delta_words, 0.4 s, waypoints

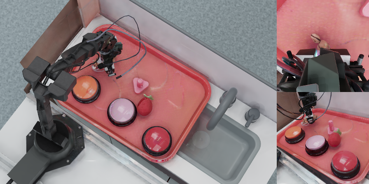R -95 1290 478, 0 100 1, 28 1 -96, 18. Camera 1341, 0 96 28, 100 0 0

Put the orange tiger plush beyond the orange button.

R left 3 down 13 away 2 tipaway 0 close 18
